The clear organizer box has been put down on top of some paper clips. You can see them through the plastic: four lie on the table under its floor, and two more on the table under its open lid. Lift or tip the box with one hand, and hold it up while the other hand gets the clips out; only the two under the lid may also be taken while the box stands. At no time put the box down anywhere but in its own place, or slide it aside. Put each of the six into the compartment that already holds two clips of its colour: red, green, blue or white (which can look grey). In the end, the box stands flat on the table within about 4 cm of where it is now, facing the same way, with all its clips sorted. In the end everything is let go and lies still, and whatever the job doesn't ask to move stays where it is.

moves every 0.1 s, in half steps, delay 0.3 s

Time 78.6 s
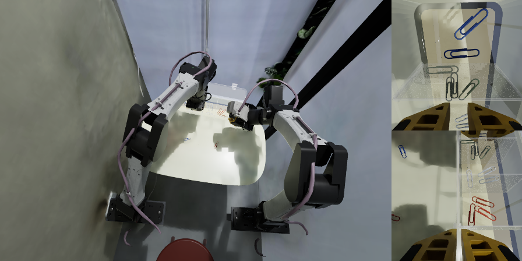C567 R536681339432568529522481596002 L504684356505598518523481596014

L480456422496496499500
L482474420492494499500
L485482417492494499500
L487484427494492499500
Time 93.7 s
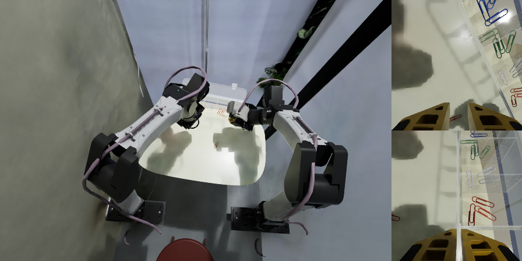C567 R536681339432568529522481596002 L498676333509596525570476567014

L522484453517554511500
L523488455517554511500
L525494459517554511500
L528498462518554513500
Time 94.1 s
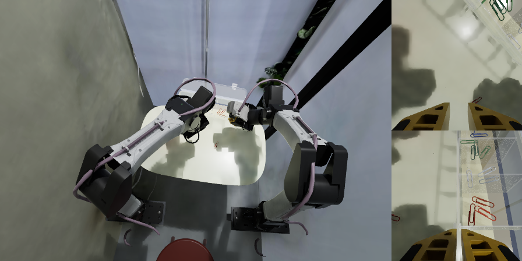C567 R536681339432568529522481596002 L502676324511595528587477544014

L529506468518552513500
L533510473518552513500
L531516483516552513500
L534522489516552515500
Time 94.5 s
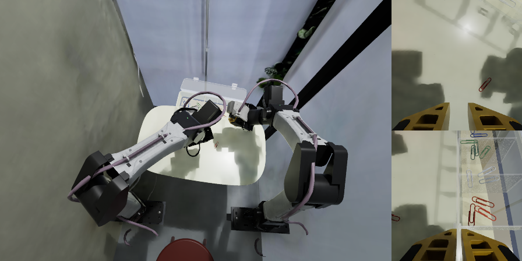C567 R536681339432568529522481596002 L507680317513594530597481517014

L535534495516552517500
L535548495513552520500
L531550497511548520500
L527542498511542518500
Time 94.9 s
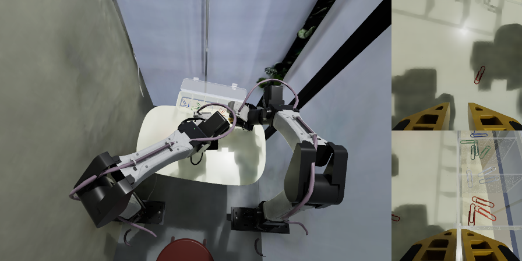C567 R536681339432568529522481596002 L513684315517592535598486490014

L520526499508532511500
L516522501506526511500
L516518501507522507500
L516518501505520507500
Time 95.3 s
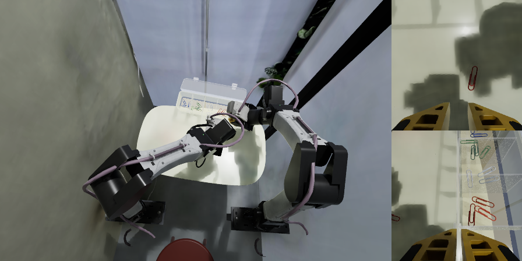C567 R536681339432568529522481596002 L518692315517592535595494469014

L512512498505516507500
L512512498503512505500
L514510500504510503500
L514510500502508502500
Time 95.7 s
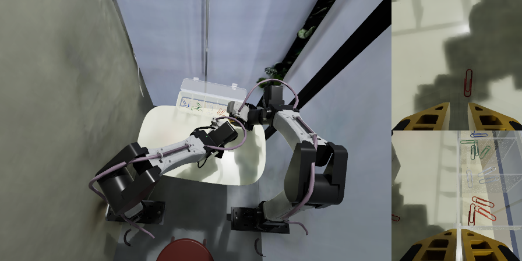C567 R536681339432568529522481596002 L520696315517592536592498461014

L512512500502506502500
L514506500
L512498500
L510494502
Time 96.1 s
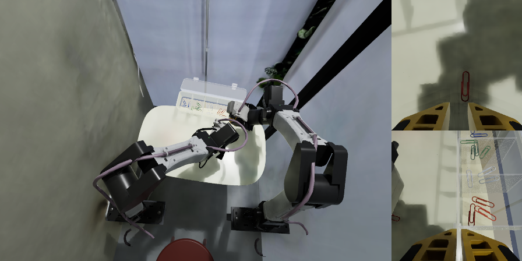C567 R536681339432568529522481596002 L521698315517592536591500458014

L510494502
L510494502
L510494502
L508494501
L506494503
L505494505
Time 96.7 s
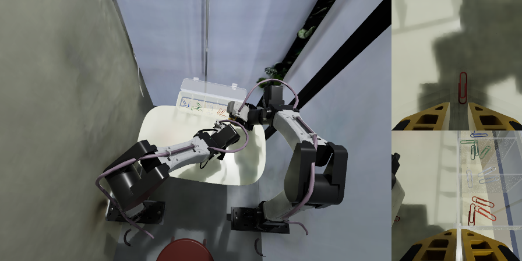C567 R536681339432568529522481596002 L522699315517592536590500457014

L506494503
L506494503
L506494503
L506494503
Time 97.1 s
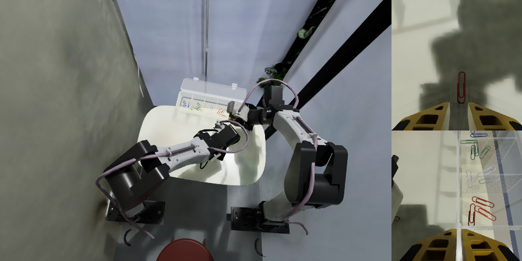C567 R536681339432568529522481596002 L522699315517592536590500456014

L506494503
L504496503
L502496502
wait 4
L501510504500500500517
L503518507500500500517
L501520504500500500508
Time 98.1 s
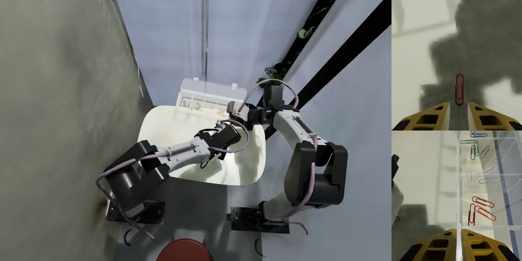C567 R536681339432568529522481596002 L523698315518592536590500456014

L497520504
L495520503
L493524503
L494526501
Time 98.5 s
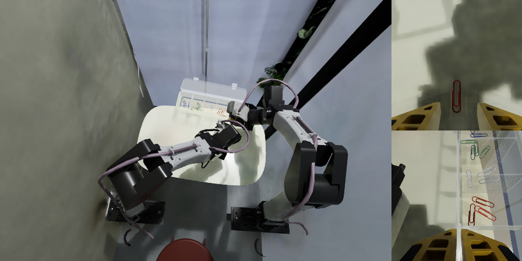C567 R536681339432568529522481596002 L524700316519591537590499456030

L494528501
L492524501
L490520498
L488514498
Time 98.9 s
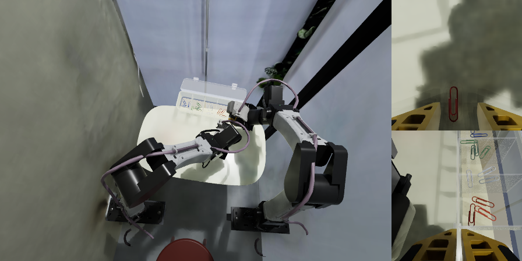C567 R536681339432568529522481596002 L525702317519591537590499456030

L488512498
L488512498
L488512498
L488512498
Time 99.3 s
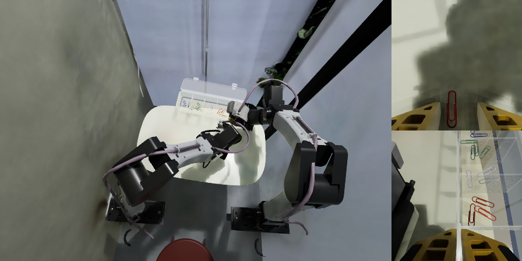C567 R536681339432568529522481596002 L525703317519591537590499455030

L490510496
L491510494
L491510494
L491510494
L491510494
L491510494497498504476
L491510493497498504476
L491510494497498504491
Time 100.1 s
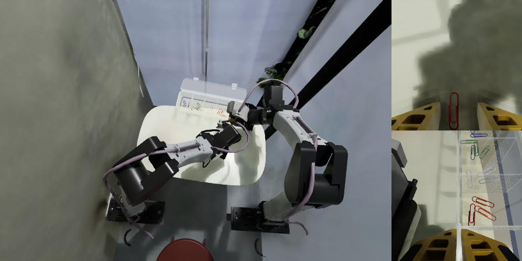C567 R536681339432568529522481596002 L525703318519591538590499456030

L491510494
L491510494
L491508494
L491508494497498504507
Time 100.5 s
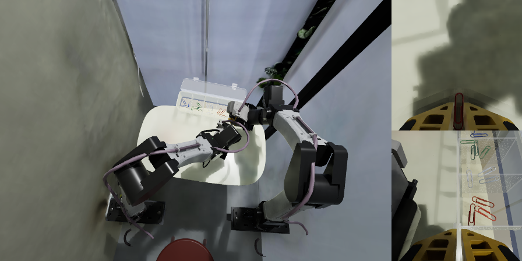C567 R536681339432568529522481596002 L525703318520591538590499456007

L493508495
L477484494496490499500
L459460493493482493500
L446438494488470486500
L458418499490462474500
L481400505494458463500
L491394507496456459500
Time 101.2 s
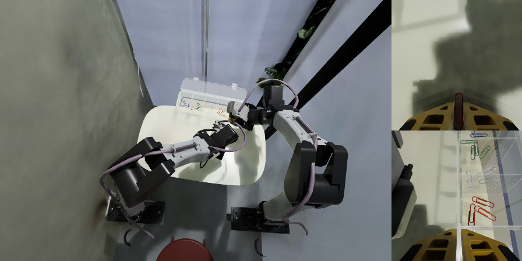C567 R536681339432568529522481596002 L516703315512594533593501463007

L491400505494454461500
L489408504492452460500
L493408509492452460500
L496406512492452460500
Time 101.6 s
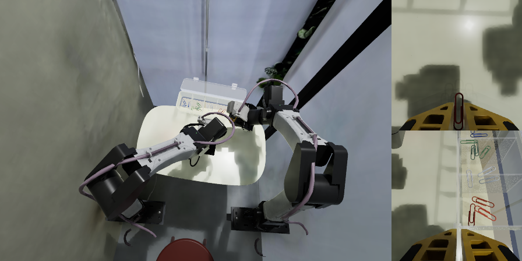C567 R536681339432568529522481596002 L509692315514594530598490485007

L501402518492452460500
L511392530496452459500
L525386544499452457500
L530388551499452457500
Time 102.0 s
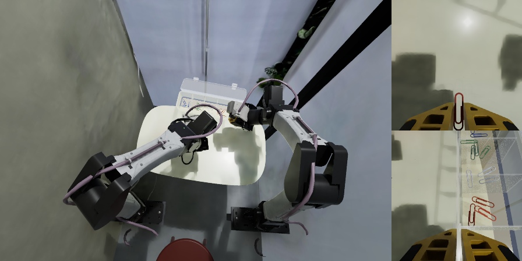C567 R536681339432568529522481596002 L501687313514596524598482513007

L542400557498452459500
L547416560496452461500
L555436561491454464500
L557448560489452466500
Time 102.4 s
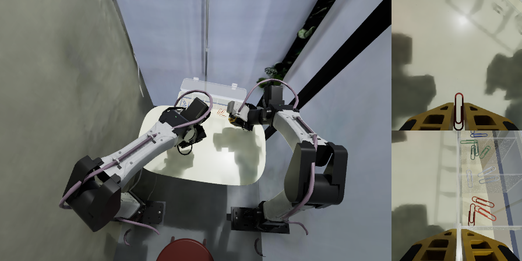C567 R536681339432568529522481596002 L501676319520595524588472539007

L563450563489452466500
L565452561489452466500
L565452563489450468500
L565452563487450468500
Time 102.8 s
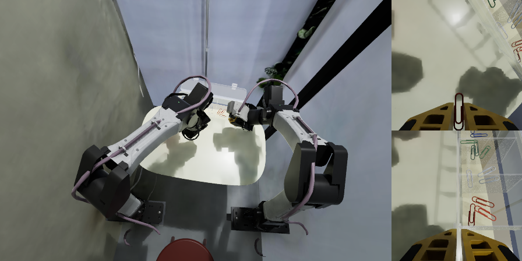C567 R536681339432568529522481596002 L507674327524595521572468561007

L566452567489450468500
L566452569489452468500
L565454565490456472500
L558454556492464474500
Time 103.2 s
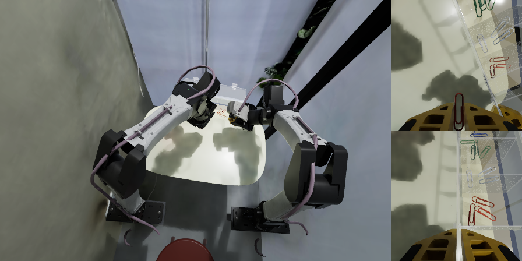C567 R536681339432568529522481596002 L514675336526595519552470580007

L548454542497474477500
L543454537499480480500
L539454534501482480500
L539458534503484482500
